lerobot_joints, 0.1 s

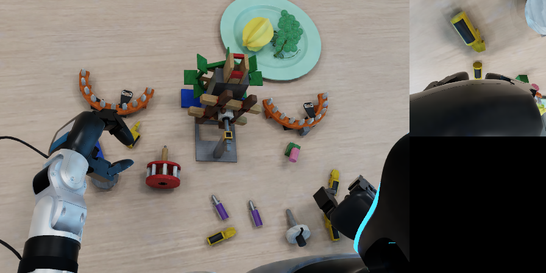R joints -6 -63 54 -2 -93 39 -36, 201 -199 42, 56 -20 -81, 34 94 1, 24, tips -34 69 133, -34 98 125, -59 42 53. L joints -9 49 3 -5 -5 11 -15, 256 207 113, -2 -86 -52, 100 -1 -3, 25, tips 25 67 118, 25 100 120, 54 44 49. Camera 6 210 728, 41 -20 -89, -6 -98 19
{"right_j1.pos": -5.8, "right_j2.pos": -62.8, "right_j3.pos": 54.1, "right_j4.pos": -1.9, "right_j5.pos": -93.4, "right_j6.pos": 39.1, "right_j7.pos": -36.3, "right_grip.pos": 25, "right_thumb_x.pos": -33.6, "right_thumb_y.pos": 69.3, "right_thumb_z.pos": 132.6, "right_index_x.pos": -34.2, "right_index_y.pos": 98.4, "right_index_z.pos": 125.1, "right_middle_x.pos": -59.2, "right_middle_y.pos": 42.2, "right_middle_z.pos": 53.2, "left_j1.pos": -9.1, "left_j2.pos": 49.3, "left_j3.pos": 3.0, "left_j4.pos": -4.7, "left_j5.pos": -5.2, "left_j6.pos": 11.5, "left_j7.pos": -14.6, "left_grip.pos": 26, "left_thumb_x.pos": 25.0, "left_thumb_y.pos": 67.0, "left_thumb_z.pos": 118.2, "left_index_x.pos": 25.3, "left_index_y.pos": 99.8, "left_index_z.pos": 120.3, "left_middle_x.pos": 54.4, "left_middle_y.pos": 44.3, "left_middle_z.pos": 48.7}

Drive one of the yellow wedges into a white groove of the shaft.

{"right_j1.pos": -5.5, "right_j2.pos": -62.8, "right_j3.pos": 54.4, "right_j4.pos": -1.9, "right_j5.pos": -93.6, "right_j6.pos": 39.2, "right_j7.pos": -36.2, "right_grip.pos": 23, "right_thumb_x.pos": -33.6, "right_thumb_y.pos": 69.3, "right_thumb_z.pos": 132.6, "right_index_x.pos": -34.0, "right_index_y.pos": 98.0, "right_index_z.pos": 125.0, "right_middle_x.pos": -59.2, "right_middle_y.pos": 42.2, "right_middle_z.pos": 53.2, "left_j1.pos": -9.1, "left_j2.pos": 49.3, "left_j3.pos": 3.0, "left_j4.pos": -4.7, "left_j5.pos": -5.2, "left_j6.pos": 11.5, "left_j7.pos": -14.6, "left_grip.pos": 33, "left_thumb_x.pos": 24.9, "left_thumb_y.pos": 67.2, "left_thumb_z.pos": 118.2, "left_index_x.pos": 25.0, "left_index_y.pos": 98.9, "left_index_z.pos": 120.1, "left_middle_x.pos": 54.4, "left_middle_y.pos": 44.3, "left_middle_z.pos": 48.7}
